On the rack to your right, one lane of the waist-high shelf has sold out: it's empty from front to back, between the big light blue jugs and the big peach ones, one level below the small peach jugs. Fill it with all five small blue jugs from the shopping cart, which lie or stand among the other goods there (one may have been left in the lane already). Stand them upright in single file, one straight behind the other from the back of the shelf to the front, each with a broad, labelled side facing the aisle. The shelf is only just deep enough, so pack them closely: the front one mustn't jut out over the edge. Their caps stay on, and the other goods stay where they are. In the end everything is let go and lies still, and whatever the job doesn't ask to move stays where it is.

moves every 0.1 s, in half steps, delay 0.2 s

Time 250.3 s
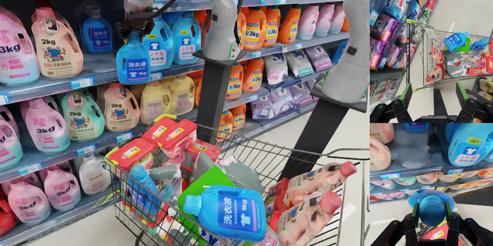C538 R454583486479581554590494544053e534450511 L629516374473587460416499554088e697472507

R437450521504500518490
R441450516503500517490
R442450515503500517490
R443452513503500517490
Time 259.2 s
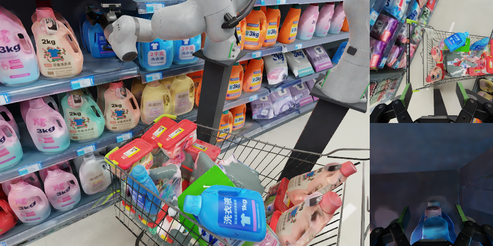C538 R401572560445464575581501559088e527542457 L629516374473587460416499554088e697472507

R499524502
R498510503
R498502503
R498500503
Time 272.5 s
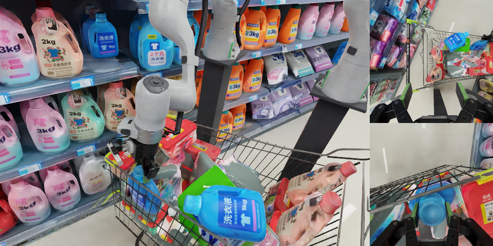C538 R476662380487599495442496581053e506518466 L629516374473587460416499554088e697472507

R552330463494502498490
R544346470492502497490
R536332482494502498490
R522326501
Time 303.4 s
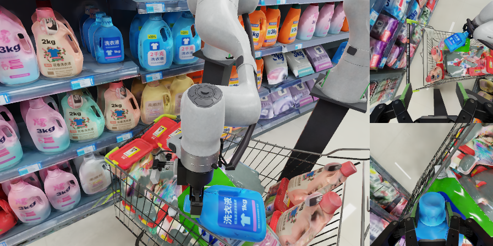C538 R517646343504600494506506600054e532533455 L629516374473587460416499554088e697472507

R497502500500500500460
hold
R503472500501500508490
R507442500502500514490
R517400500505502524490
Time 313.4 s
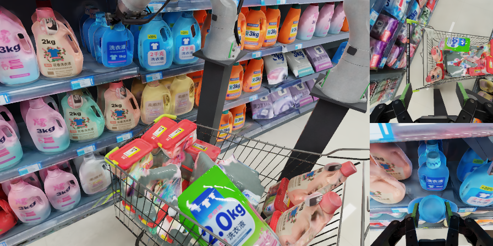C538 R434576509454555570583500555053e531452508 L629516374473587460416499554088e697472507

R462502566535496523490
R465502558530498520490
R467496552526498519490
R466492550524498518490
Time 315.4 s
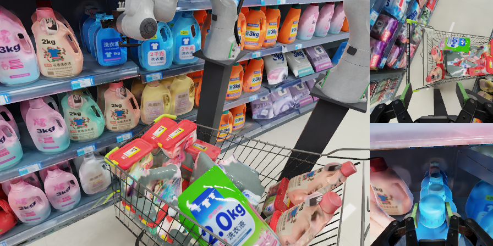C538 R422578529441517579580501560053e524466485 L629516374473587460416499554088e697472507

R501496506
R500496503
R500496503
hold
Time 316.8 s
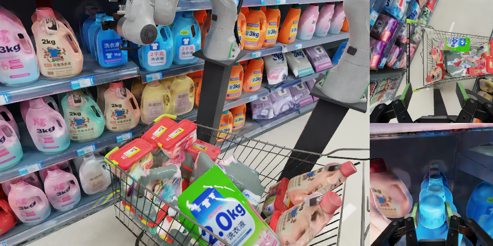C538 R421580530440514579580500560053e524470481 L629516374473587460416499554088e697472507

R507516500495504496490
R507512500495504496536
R507508500495502496536
R504504501497502498536
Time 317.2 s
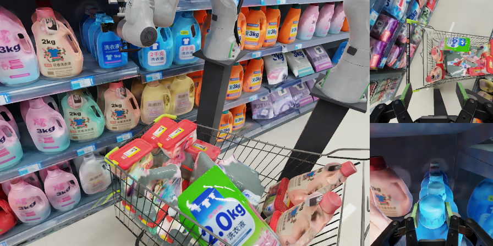C538 R421582530441514579580500560053e524472479 L629516374473587460416499554088e697472507

R506508499498500496526e506502495
R514522498496500492513e504502495
R518530496496500492500
R520534497495500489500
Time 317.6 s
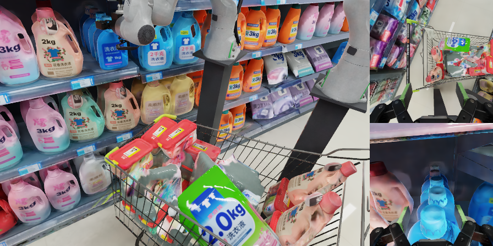C538 R419578530441512580580503559088e525472479 L629516374473587460416499554088e697472507

R518534499495500489500
R514528501498500493500
R510518500
R506510499
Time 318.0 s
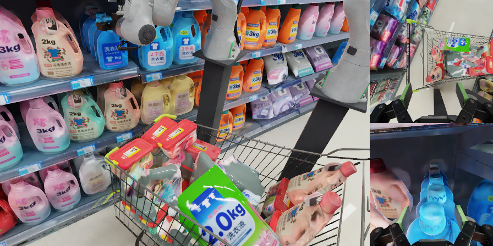C538 R421581530441515580581501559088e525472479 L629516374473587460416499554088e697472507

R501504498
hold
hold
hold
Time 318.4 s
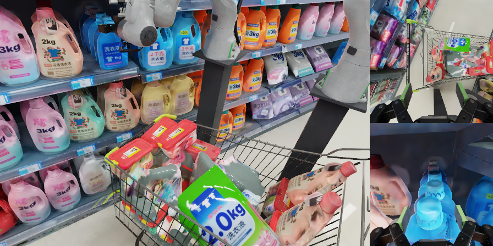C538 R422582529441515579580500559088e526473478 L629516374473587460416499554088e697472507

R515500476
R530500452
R543500427
R548496411
R551494406501498498500
R540518425498500496500
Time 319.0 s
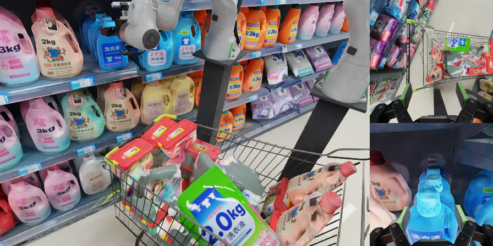C538 R427585522442516580581501559088e528473477 L629516374473587460416499554088e697472507

R530540445496502495500e524528468
R519556464494504495500e514542461
R504572478494504495474
R493586485496502495474
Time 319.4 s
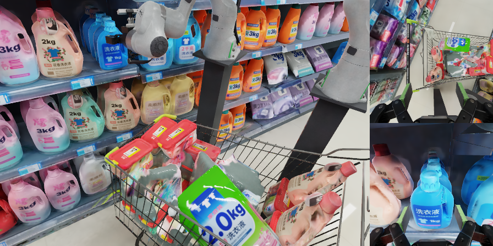C538 R435591513444521580582501558088e531475473 L629516374473587460416499554088e697472507

R490594490496502495476
R479598505498502496493e484594444
R473594517497504498500e484598447
R466582522
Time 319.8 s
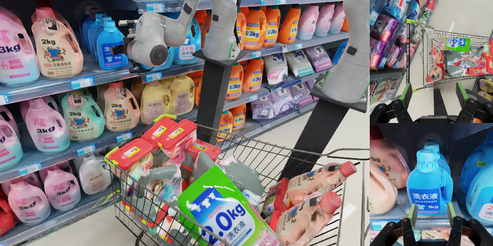C538 R436604511446526580583500556062e531484468 L629516374473587460416499554088e697472507

R465560521500500500500
R463542520
R466530520e510562473
R470520520e520558473
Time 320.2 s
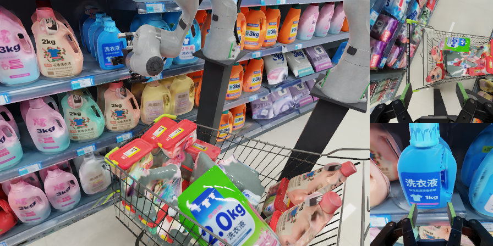C538 R433615515447528580583498555062e528494462 L629516374473587460416499554088e697472507

R471512516
R473506510504496505500
R477504508505496504500e533552475
R478504506e535552476
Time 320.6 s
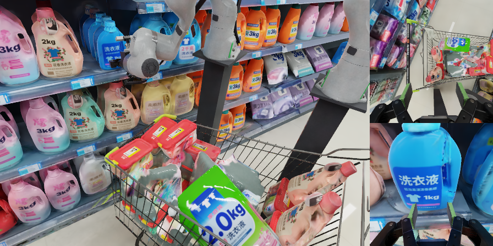C538 R431620519449529581585500553062e529501460 L629516374473587460416499554088e697472507

R475500507503494502500
R476498505505492504500
R480496503503494502500e529540484
R483492500e525530486
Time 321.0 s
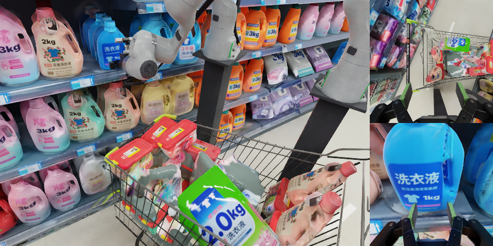C538 R430622520449529581584500554062e531506457 L629516374473587460416499554088e697472507

R484488495503496502500
R486486495503494502500
R486486495503496502500
R488486496
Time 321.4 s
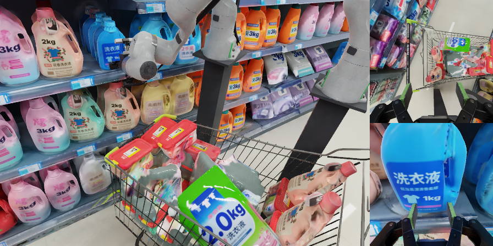C538 R429623521449529581584500554062e532509456 L629516374473587460416499554088e697472507

R491488499
R494494498
hold
hold
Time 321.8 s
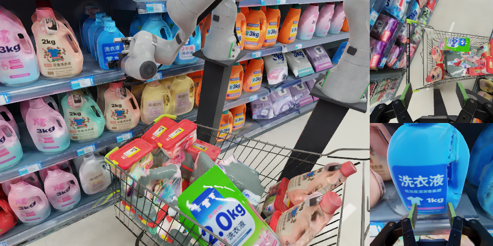C538 R428621520447528580584501555062e534510456 L629516374473587460416499554088e697472507

R497500508
R495500511
R491500516e509522494
R490500517e513528492
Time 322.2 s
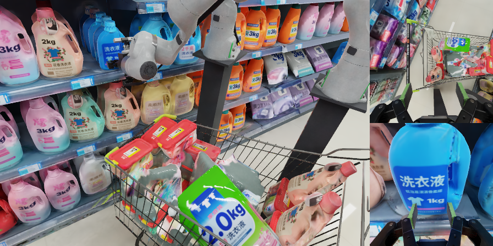C538 R427621520447527580583501555062e534511455 L629516374473587460416499554088e697472507

R489500522
R491498526
R492498529
R491496533e506528495
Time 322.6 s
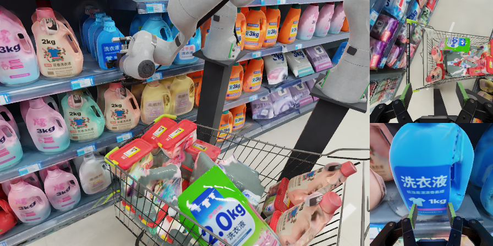C538 R426621521447528580583501555062e535514455 L629516374473587460416499554088e697472507

R490496537e506528495
R488494541
R489494542
R490492545
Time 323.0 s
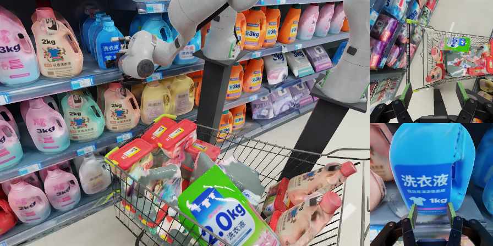C538 R424622522447529579583501556062e536517454 L629516374473587460416499554088e697472507

R492492541
R495492541e498516499
R496492539e498516499
R496492539
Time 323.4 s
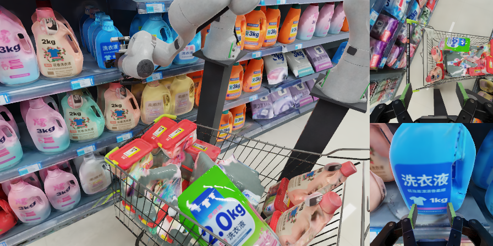C538 R423622523446529579583501556062e537519454 L629516374473587460416499554088e697472507

R496492539
R497492538
R497490538
R497490538
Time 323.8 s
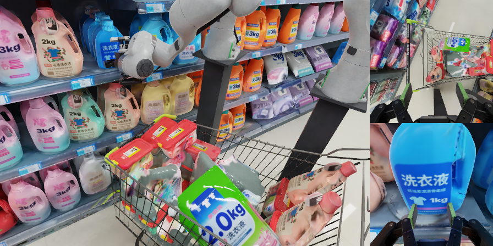C538 R423622523446529579583501556062e538520454 L629516374473587460416499554088e697472507

R514484515
R529476491
R544464467
R559456446
R573454434
R577426435498506493526e563390516
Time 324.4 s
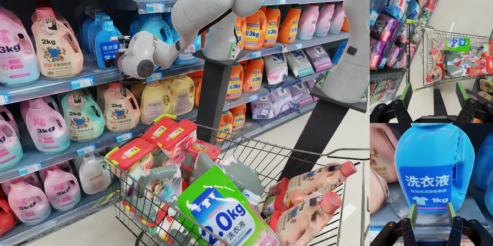C538 R424619519444526579582502557062e542518453 L629516374473587460416499554088e697472507

R578400443493508490526e559358528
R571374457489510487524
R567360472486510485510
R567360479485512484500
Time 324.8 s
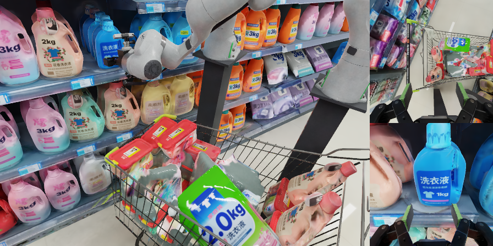C538 R429607506442524578581502559088e553510455 L629516374473587460416499554088e697472507

R566366484484510481500
R565370483484508481500
R563374482486506482500
R555392486487506483500
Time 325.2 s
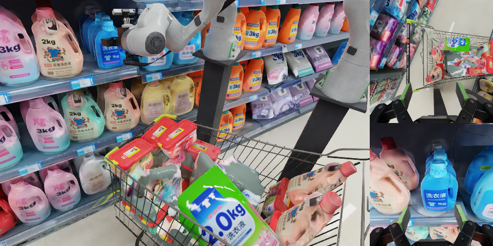C538 R434584500445529578582503557088e562491462 L629516374473587460416499554088e697472507

R549414491490504483500
R536454502493502485500
R526484509497502488500
R518502516499502492500
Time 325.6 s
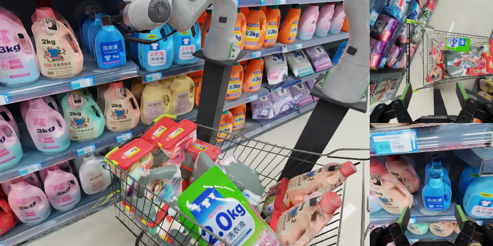C538 R439567495447535577583503556088e567477471 L629516374473587460416499554088e697472507

R513504517500502493500
R509502514
R509502511
R507504508
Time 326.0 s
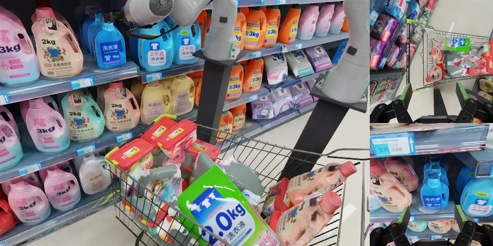C538 R440567496448536577583502555088e567473474 L629516374473587460416499554088e697472507

R506508502496500495500
R504508498492502497500
R504508495494502498500
R502506497
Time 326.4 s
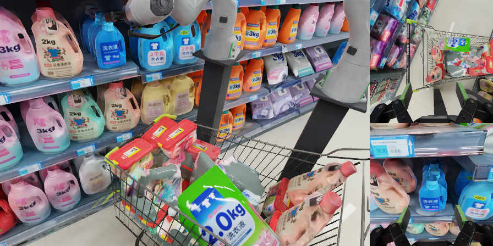C538 R441567498448536578583499556088e566471476 L629516374473587460416499554088e697472507

R501504496
R500502497
hold
hold
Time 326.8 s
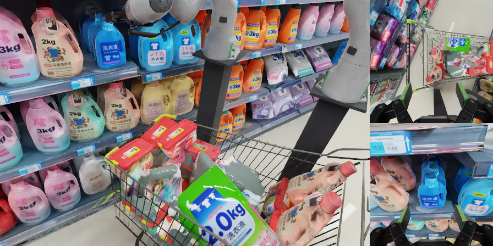C538 R441568498450539577584500555088e564469478 L629516374473587460416499554088e697472507

R497498498
R496496499
R494496501
R494494501
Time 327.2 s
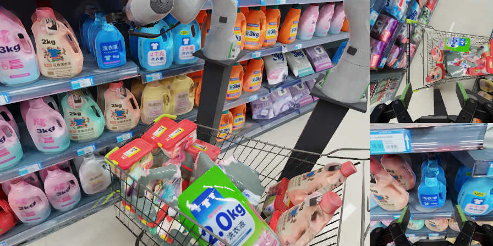C538 R442568497450538577584500555088e564469478 L629516374473587460416499554088e697472507

R494494501
R494494498
R494494498
R496496499
R496496499
R497496500
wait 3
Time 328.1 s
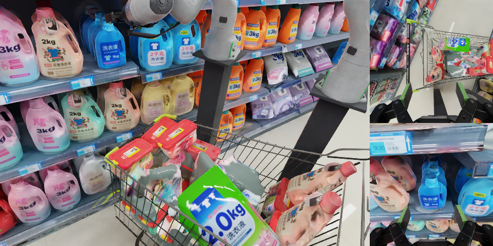C538 R441567497449537578584500555088e564470477 L629516374473587460416499554088e697472507

hold
hold
hold
hold
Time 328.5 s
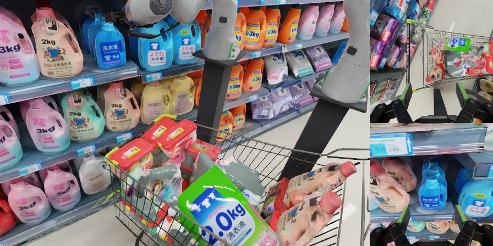C538 R441567497449537578584500555088e564470477 L629516374473587460416499554088e697472507

hold
hold
hold
hold
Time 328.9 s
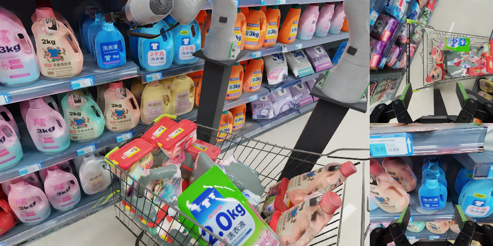C538 R441567497449537578584500555088e564470477 L629516374473587460416499554088e697472507

hold
hold
hold
hold
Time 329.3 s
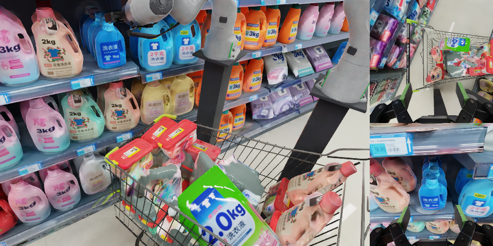C538 R441567497449537578584500555088e564470477 L629516374473587460416499554088e697472507

hold
hold
hold
hold
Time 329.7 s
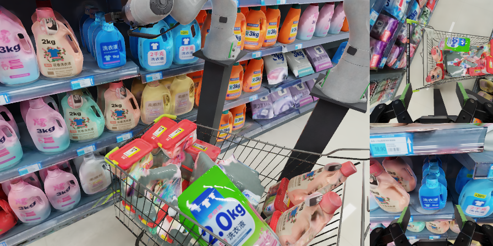C538 R441567497449537578583500555088e565470477 L629516374473587460416499554088e697472507

done
